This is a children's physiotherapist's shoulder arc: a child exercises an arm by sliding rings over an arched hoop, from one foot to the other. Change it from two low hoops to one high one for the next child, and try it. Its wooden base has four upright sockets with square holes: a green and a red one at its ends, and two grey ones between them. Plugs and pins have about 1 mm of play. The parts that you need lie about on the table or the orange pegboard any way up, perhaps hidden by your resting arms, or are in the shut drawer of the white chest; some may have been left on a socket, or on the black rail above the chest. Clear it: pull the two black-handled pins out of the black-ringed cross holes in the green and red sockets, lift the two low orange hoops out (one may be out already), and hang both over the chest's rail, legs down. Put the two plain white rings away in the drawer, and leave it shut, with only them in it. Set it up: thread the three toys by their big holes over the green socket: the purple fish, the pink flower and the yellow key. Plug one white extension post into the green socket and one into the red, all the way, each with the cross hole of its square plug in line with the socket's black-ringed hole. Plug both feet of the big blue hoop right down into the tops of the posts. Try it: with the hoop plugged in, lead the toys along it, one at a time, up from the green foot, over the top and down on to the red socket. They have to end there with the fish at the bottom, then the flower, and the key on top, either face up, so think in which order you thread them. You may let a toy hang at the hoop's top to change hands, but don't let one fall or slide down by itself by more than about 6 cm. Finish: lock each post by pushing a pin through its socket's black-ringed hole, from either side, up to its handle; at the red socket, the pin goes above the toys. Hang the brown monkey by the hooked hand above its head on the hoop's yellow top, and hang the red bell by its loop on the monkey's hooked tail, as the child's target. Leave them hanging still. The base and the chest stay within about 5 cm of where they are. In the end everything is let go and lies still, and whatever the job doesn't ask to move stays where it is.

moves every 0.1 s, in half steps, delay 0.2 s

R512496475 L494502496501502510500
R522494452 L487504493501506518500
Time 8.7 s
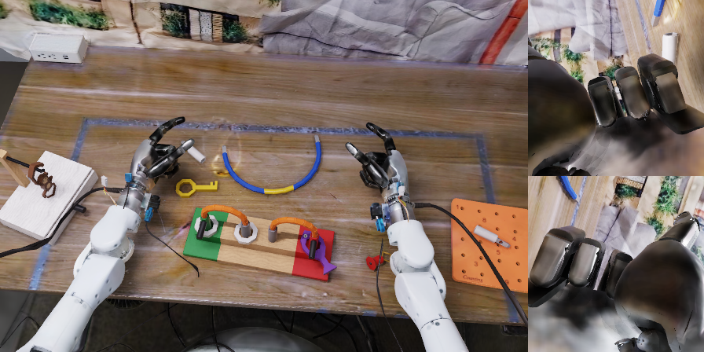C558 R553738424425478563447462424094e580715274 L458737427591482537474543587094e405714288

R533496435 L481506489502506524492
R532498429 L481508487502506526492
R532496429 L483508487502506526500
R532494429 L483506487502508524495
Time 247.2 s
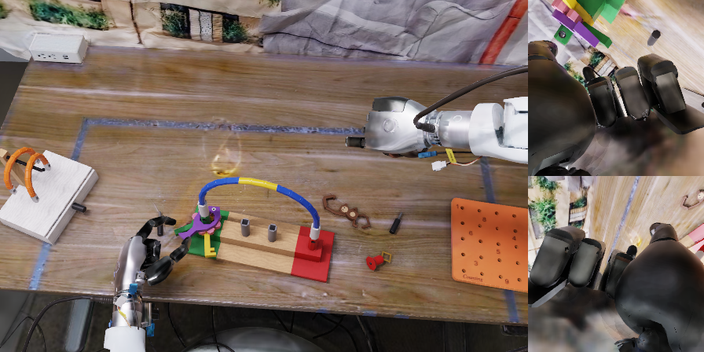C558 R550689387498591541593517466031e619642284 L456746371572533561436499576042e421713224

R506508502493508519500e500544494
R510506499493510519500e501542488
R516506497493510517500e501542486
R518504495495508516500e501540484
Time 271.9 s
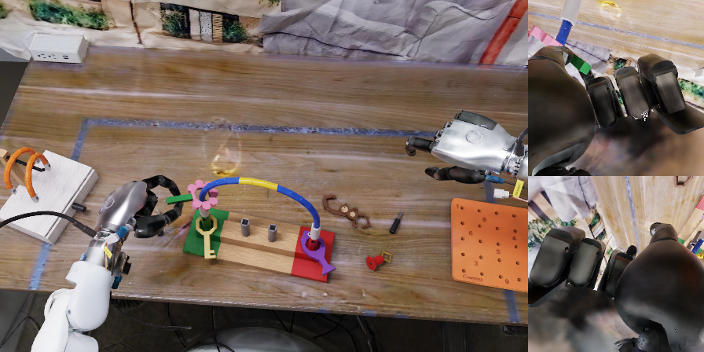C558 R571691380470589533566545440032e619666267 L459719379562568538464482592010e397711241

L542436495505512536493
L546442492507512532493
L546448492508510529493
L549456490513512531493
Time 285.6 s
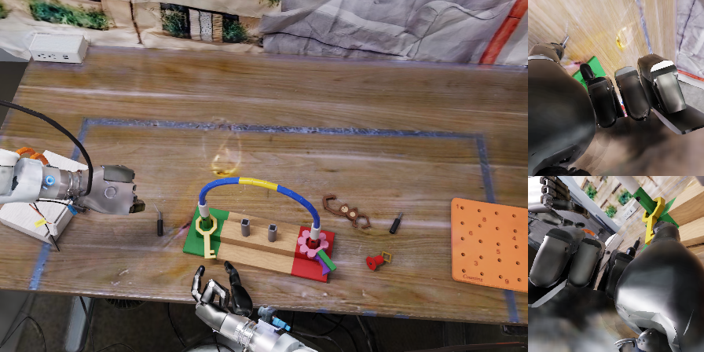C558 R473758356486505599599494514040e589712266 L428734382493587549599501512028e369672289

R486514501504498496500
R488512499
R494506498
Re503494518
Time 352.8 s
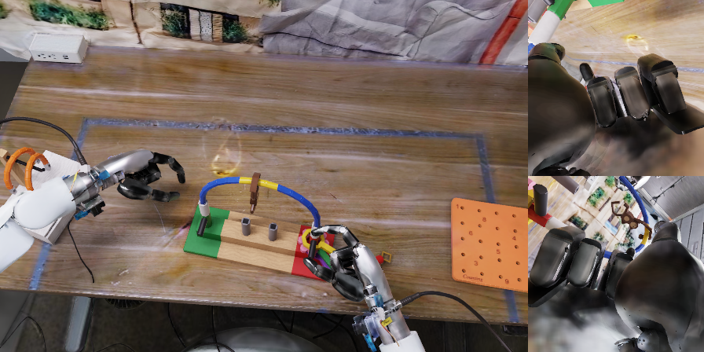C558 R526722351405485526472511405043e594706233 L455735392577561479521506597027e375686289

R564536517508488471500
R558530517506492475500
R558532521506492475500
R558540519508490471500
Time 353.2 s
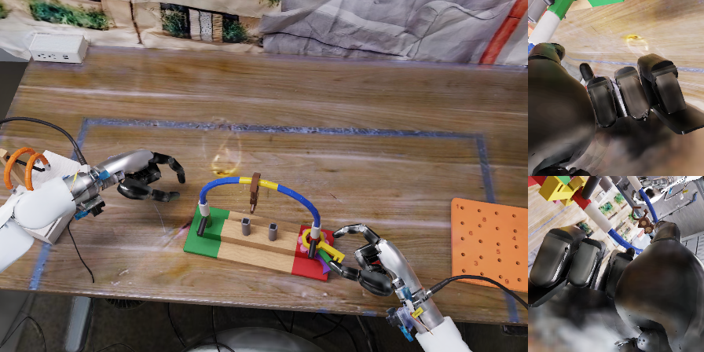C558 R538729354402501519481519404043e599703241 L455735392577561479521506597027e375686289

R548532518506494475500
R544532519504492474500
R547540516505488467500
R556542524507490463500
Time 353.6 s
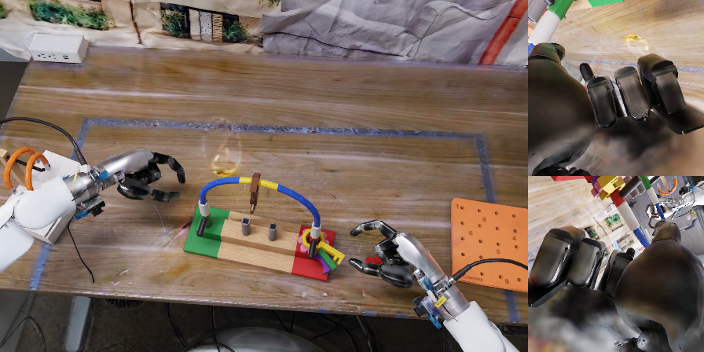C558 R546736356402518513492525404043e602701249 L455735392577561479521506597027e375686289

R552542524507490463500
R544538521507490463500
R542532523507492461500
R538526521507492461500
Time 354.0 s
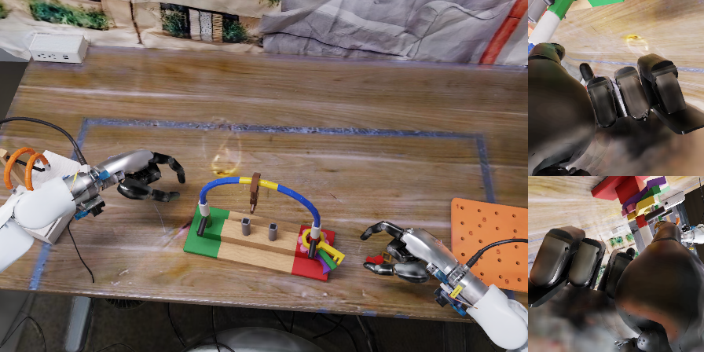C558 R555745359410543506508530405043e604699257 L455735392577561479521506597027e375686289

R536522521507494463500
R526518518507494463500
R521518514507492463500
R515516511505492463500
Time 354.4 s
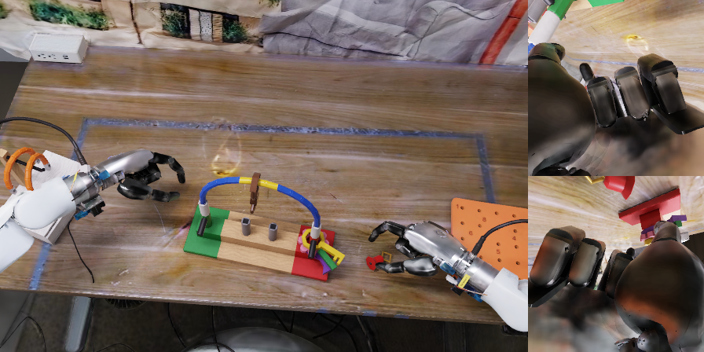C558 R562752362425566503521529407043e607695260 L455735392577561479521506597027e375686289

R513516509503494464500
R504506504502496478500
R500506500502496476500
R504514502502496470500
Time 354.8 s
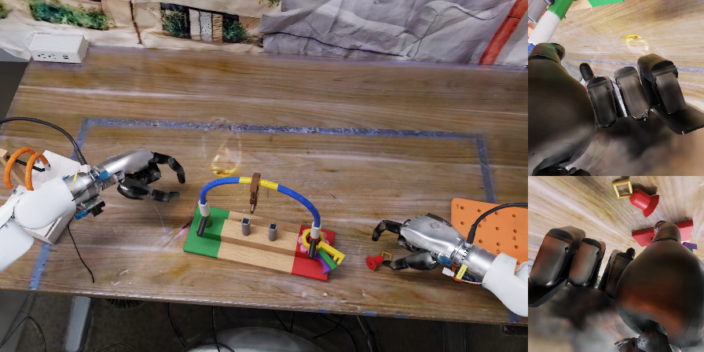C558 R564755364441581503531526408043e610691259 L455735392577561479521506597027e375686289

R500504500502494478500
R498504500502496476500
R500512500499496466500
R492506499499496462500
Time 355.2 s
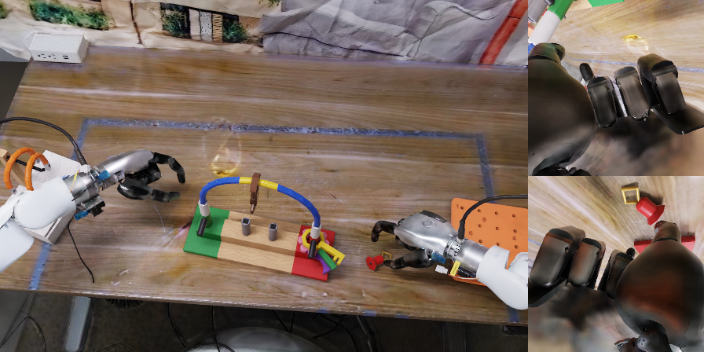C558 R566758365457590502537520409043e612688257 L455735392577561479521506597027e375686289

R490502499501496462500
R488498495501496462500
R485496493499496462500
R486494495497496468500
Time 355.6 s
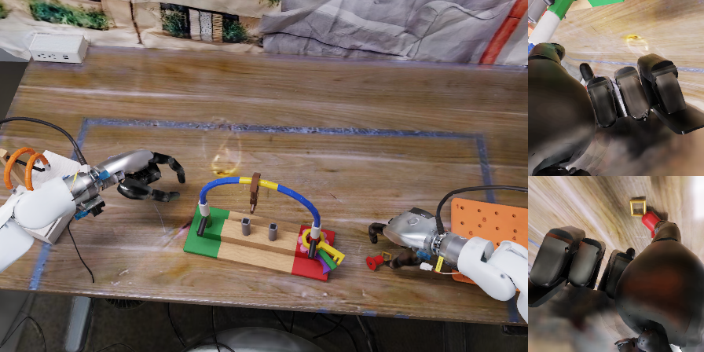C558 R566760365484599501542508410043e614685255 L455735392577561479521506597027e375686289

R484496495498498474500
R490498497499498486500
R490498495
R498500496
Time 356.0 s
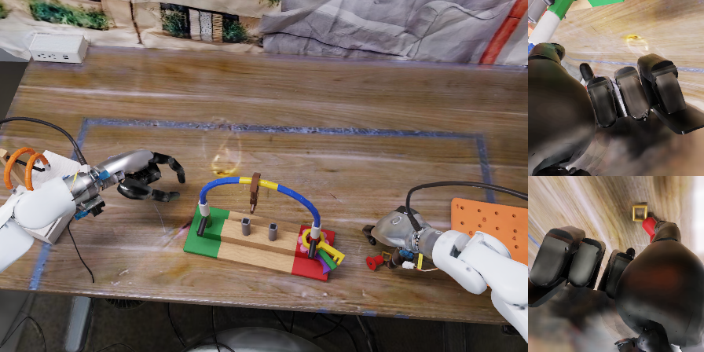C558 R564759364502600500544499410043e614683256 L455735392577561479521506597027e375686289

Re496508496
Re496508496
hold
hold
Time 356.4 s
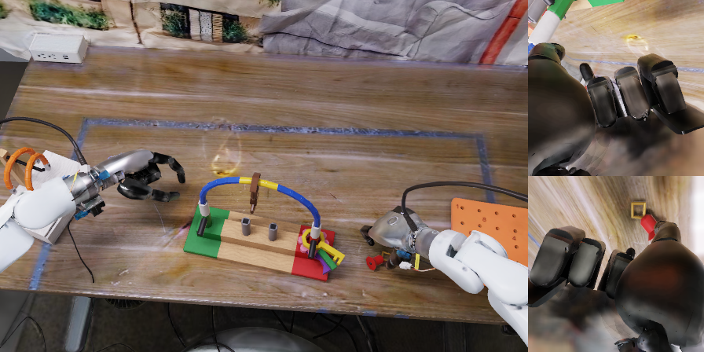C558 R564759364502600500544499410043e614684256 L455735392577561479521506597027e375686289

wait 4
R500514500
R500528500
R498536498500498500500
R498532496
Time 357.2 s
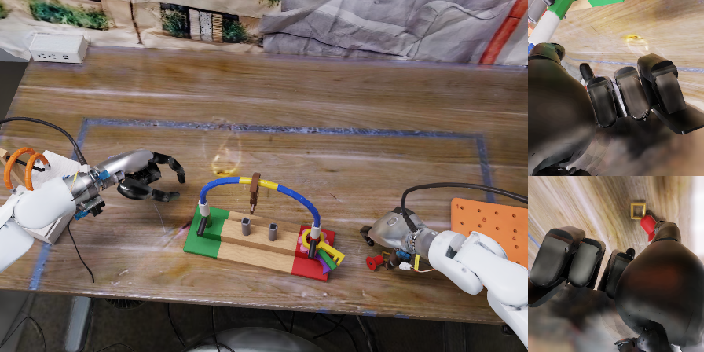C558 R564761364503600500544499410043e613685256 L455735392577561479521506597027e375686289

R498526498
R500520498
R498516498
R498514500
